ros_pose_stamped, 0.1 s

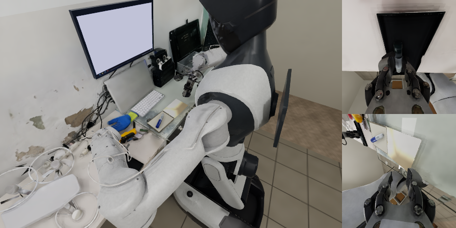R 297 -180 93, 3 68 -73, 7 -73 -68, 37. L 334 420 8, 0 0 -100, 9 -100 0, 17. Camera -45 530 747, 37 -57 -74, -83 -55 1
right_pose: {position: {x: 0.2974, y: -0.1798, z: 0.0927}, orientation: {x: -0.929, y: -0.025, z: -0.028, w: 0.367}}
right_gripper: {position: 0.0373}
left_pose: {position: {x: 0.3341, y: 0.4202, z: 0.0076}, orientation: {x: 0.999, y: 0.045, z: -0.002, w: 0.000}}
left_gripper: {position: 0.0175}

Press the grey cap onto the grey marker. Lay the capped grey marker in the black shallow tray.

right_pose: {position: {x: 0.2929, y: -0.1848, z: 0.0879}, orientation: {x: -0.928, y: 0.000, z: -0.012, w: 0.372}}
right_gripper: {position: 0.0381}
left_pose: {position: {x: 0.3341, y: 0.4202, z: 0.0076}, orientation: {x: 0.999, y: 0.044, z: -0.002, w: 0.000}}
left_gripper: {position: 0.0000}
